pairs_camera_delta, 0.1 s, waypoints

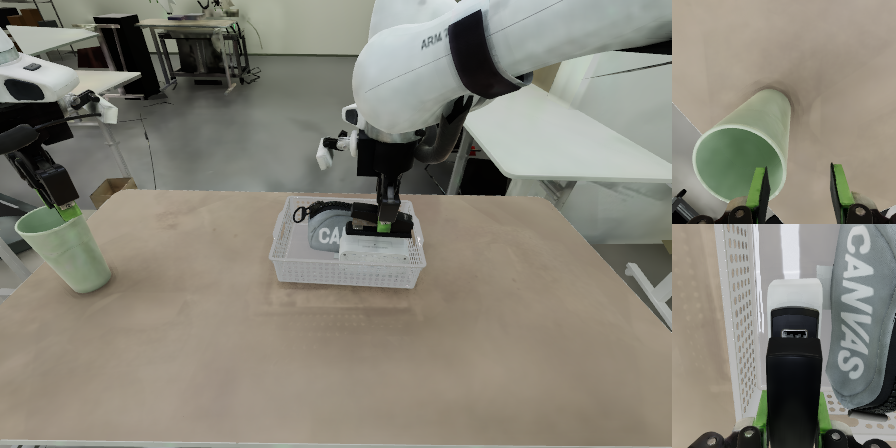R 87 -6 575, -1 78 62, 7 -62 78, 28. L -423 -25 484, -7 75 66, 83 41 -38, 43. Camera 485, 2 -78 -63

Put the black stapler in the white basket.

R: position x=-2 y=+2 z=+1 rotation rx=+0.1 ry=-0.2 rz=-0.1 grip=-28 | L: position x=-16 y=+1 z=-2 rotation rx=-0.1 ry=-0.9 rz=-0.2 grip=+1
